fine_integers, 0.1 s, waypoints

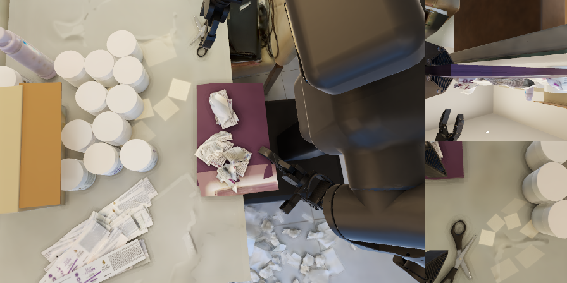R 246 -296 185, 31 -2 -95, -9 -100 -1, 98. L 69 65 19, 75 -67 0, 0 0 100, 10. Camera 249 165 880, -1 -17 -99, -100 7 0
24579,-29621,18536,30912,-1480,4975,9786,6851,6503,1858,14686,6573,6584,1023

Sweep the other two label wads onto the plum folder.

24512,-32122,18802,30879,-1503,4630,10797,8734,6549,1766,14536,6983,6999,0
